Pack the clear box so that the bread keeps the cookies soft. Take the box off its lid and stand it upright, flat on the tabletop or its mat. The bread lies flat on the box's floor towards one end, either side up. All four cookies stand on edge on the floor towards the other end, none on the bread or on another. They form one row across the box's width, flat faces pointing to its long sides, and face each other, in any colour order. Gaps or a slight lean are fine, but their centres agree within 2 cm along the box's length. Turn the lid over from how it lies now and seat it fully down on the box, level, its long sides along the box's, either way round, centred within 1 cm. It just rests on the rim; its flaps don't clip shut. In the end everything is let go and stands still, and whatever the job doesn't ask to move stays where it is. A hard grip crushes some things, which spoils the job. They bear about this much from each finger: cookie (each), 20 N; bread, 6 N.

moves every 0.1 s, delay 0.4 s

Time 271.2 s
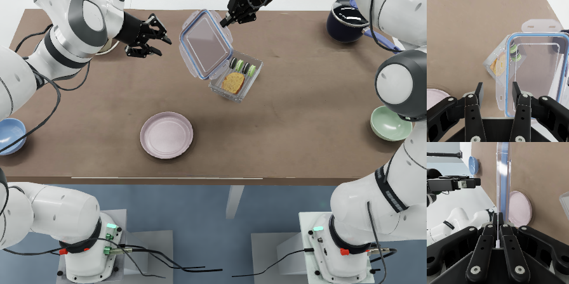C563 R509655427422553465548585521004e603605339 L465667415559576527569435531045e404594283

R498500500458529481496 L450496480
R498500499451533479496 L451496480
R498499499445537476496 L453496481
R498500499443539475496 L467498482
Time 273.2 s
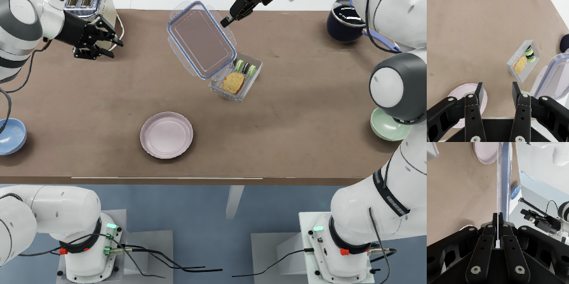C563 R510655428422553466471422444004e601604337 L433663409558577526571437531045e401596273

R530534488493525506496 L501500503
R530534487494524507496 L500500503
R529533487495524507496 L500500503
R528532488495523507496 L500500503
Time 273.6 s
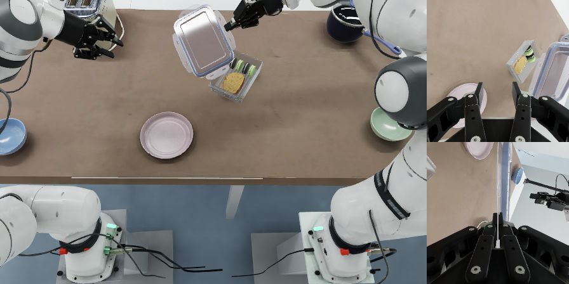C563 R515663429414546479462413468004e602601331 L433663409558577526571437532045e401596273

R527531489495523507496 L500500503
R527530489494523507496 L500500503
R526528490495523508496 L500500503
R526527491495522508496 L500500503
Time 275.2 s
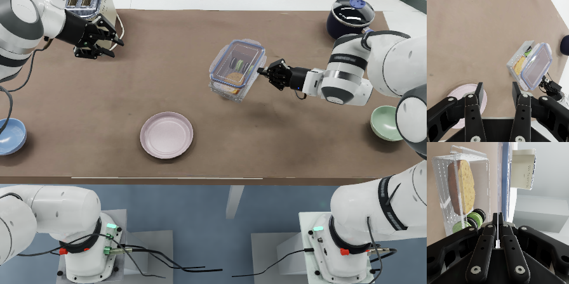C563 R542700422415525545478403511004e603594314 L433663410558578526571437532045e401596274

R493508509501499503496
R493506509501499503496
R493504510501499503496
R493501510502499504496
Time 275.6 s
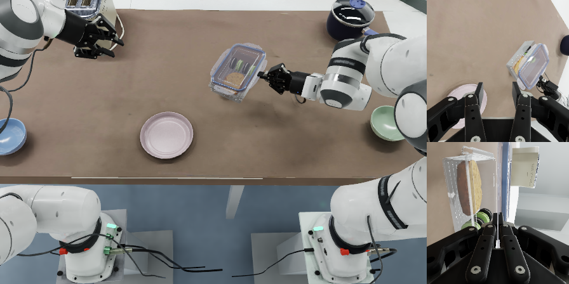C563 R543705421415526546477403512004e603595316 L433663410558578526571437532045e401596274

R492498510502499504496
R492497510502499504496
R492496510501499504496
R492495510501499504496
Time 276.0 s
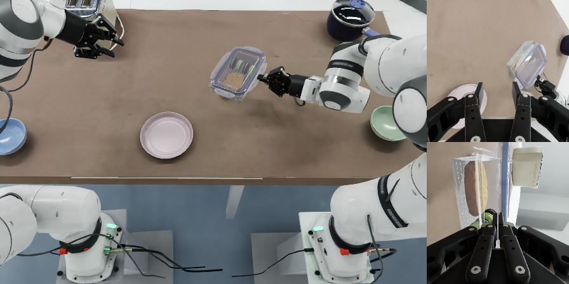C563 R543708421416527546477404513004e603596318 L433663410558578526571437532045e401596274

R493496510501499503496
R494499508
R495501505
R497501501
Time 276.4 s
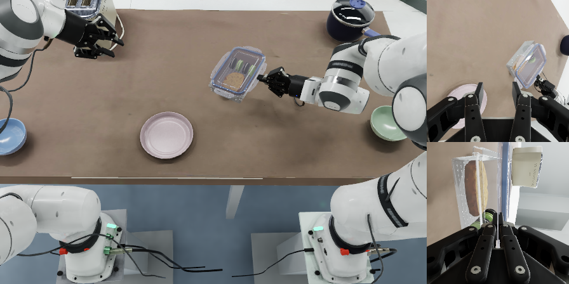C563 R543707421415525547478403512004e603596319 L433663410558578526571437532045e401596274

R498500499
R499499498
R500498498
R501498498
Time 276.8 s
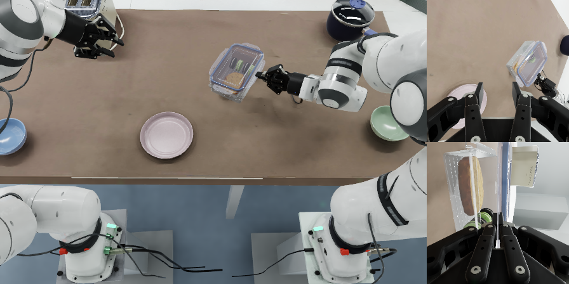C563 R542707424414523546480403511004e604597322 L433663410558578526571437532045e401596274

R502498499
R502498499
R501498498
R501498498
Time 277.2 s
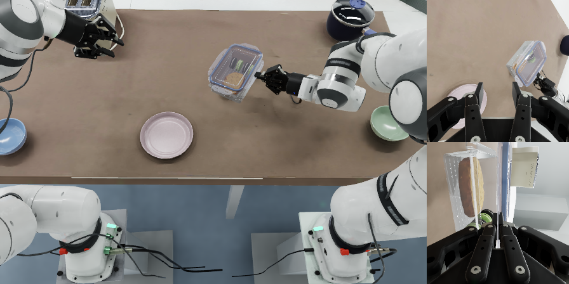C563 R541707424414523546480403511004e604597323 L433663410558578526571437532045e401596274

R500498498
R501499498
R502500497
R502503497
R502506497
R502509497
R502511497
R502512498
R501514499
R501515500
R500516500
R500517500
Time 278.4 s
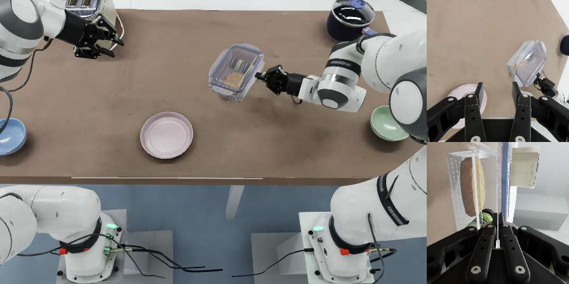C563 R542708423414523546479403511004e604597323 L433663410558578526571437532045e401596274

R500517501
R500514501
R500512502
R500511502
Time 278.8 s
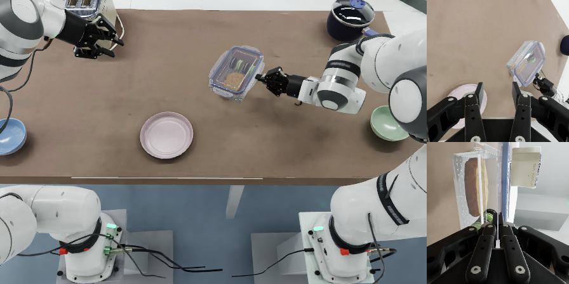C563 R542710423415524546479403511004e604597323 L433663410558578526571437532045e401596274

R500511502
R500511502
R500511502
R500510502
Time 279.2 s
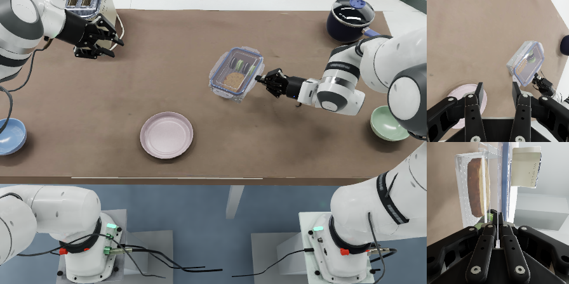C563 R542711423414523546480403511004e604598325 L433663410558578526571437532045e401596274

R500509502
R500508502
R500507501
R501505501
R501503500
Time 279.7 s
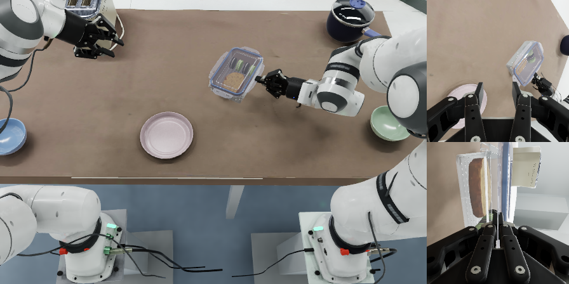C563 R542712423414522546481402510004e604598326 L433663410558578526571437532045e401596274

R501502499
hold
hold
hold
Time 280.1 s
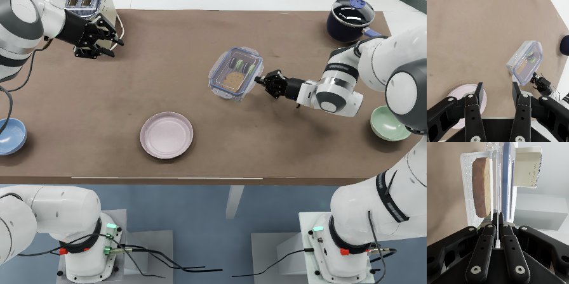C563 R542713423414522546481402510004e604599328 L433662410558578526571437532045e401596274

hold
hold
hold
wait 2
R500499499500501500525
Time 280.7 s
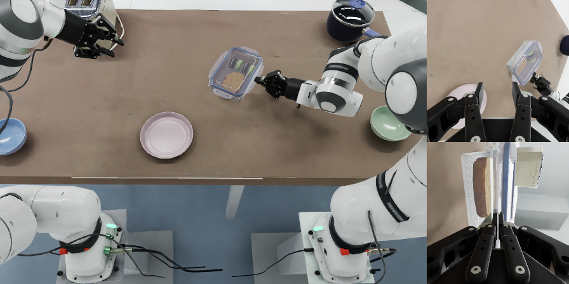C563 R542714423414523546480403511004e604599328 L433662410558578526571437532045e401596274

R500499499500501500525
R500499499500501500525
R497493500501500503513
R504492496501500503500
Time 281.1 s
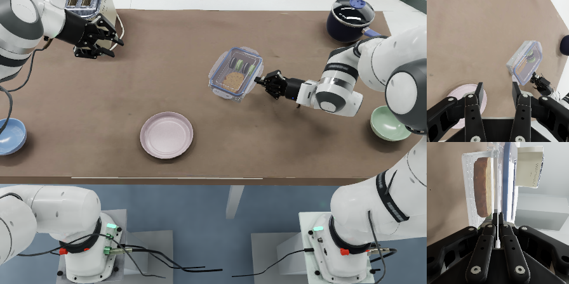C563 R542714423414523546480403511004e604599328 L433663410558578526571437532045e401596274

R511492492501500503500
R520493488
R526492484
R529490481
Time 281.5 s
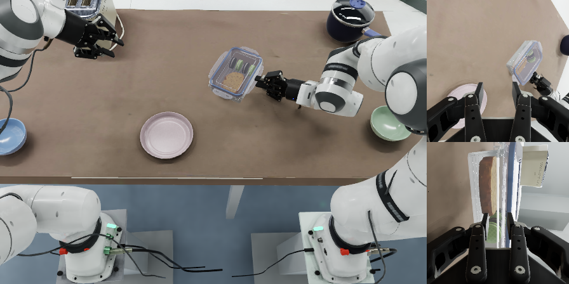C563 R542715423415525547478403512029e605599328 L433663409558578526571437532045e401596274

R530488479
R528483479502498501500
R526479479502498501500
R524466479502498501500
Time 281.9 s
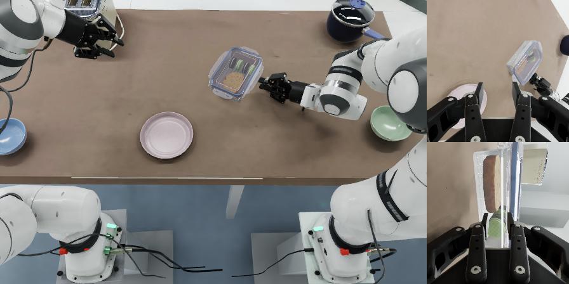C563 R548717421416525548479403514029e606599327 L433663409558578526571437532045e401596274

R523454479
R520449480
R518447481
R511459483
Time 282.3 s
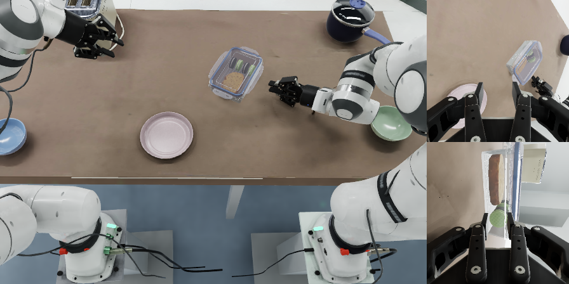C563 R556716418416524548479403513029e607597323 L433663409558578526571437532045e401596273

R505472485
R501484487
R500491489
R500493491
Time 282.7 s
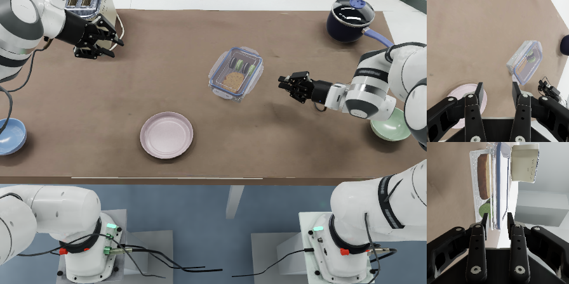C563 R562705415416524548479403512029e607594313 L433663409558578526571437532045e401596273

R500493493
R500492495
R500493496
R500495497
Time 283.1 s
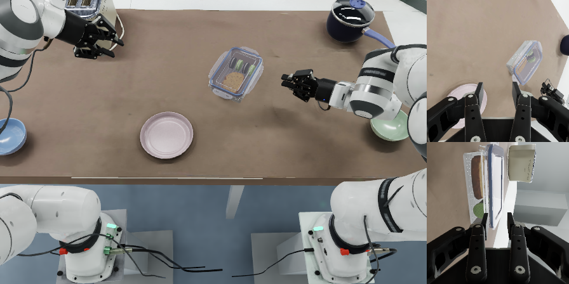C563 R563702413416524548479403511029e606593307 L433663409558578526571437532045e401596273

R499497498
hold
hold
hold
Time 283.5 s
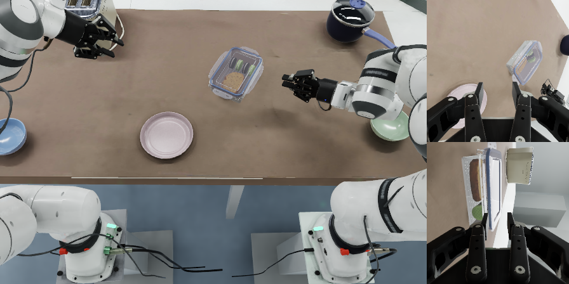C563 R563700412415523547480403511029e606593306 L433663409558578526571437532045e401596273

hold
hold
hold
hold
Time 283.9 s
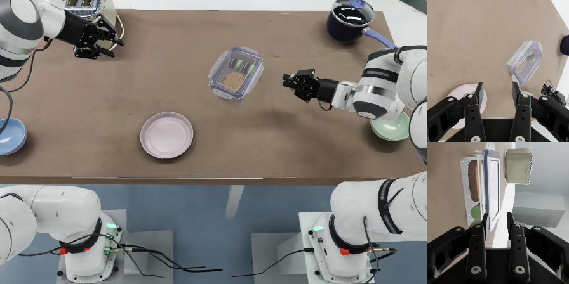C563 R563699412415523547480403511029e605593305 L433663409558578526571437532045e401596273

R501502501
R501502501
R501502501
hold
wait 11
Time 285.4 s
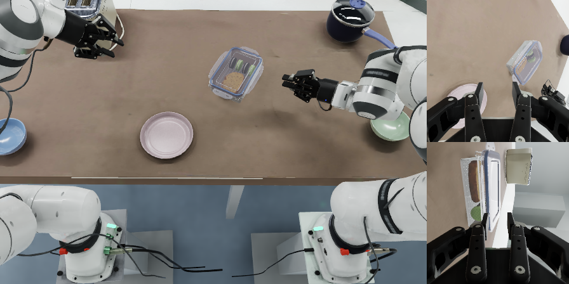C563 R563699412415523547480403511029e605593305 L433663409558578526571437532045e401596273

hold
hold
hold
hold
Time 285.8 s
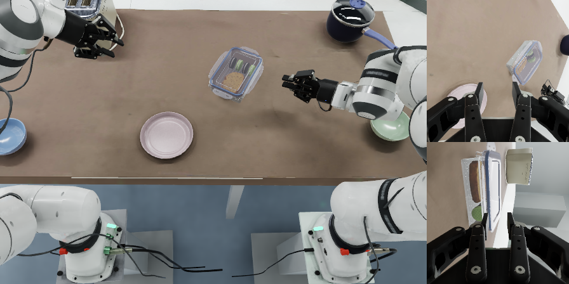C563 R563700411415523547480403512029e606593305 L433663409558578526571437532045e401596273

done
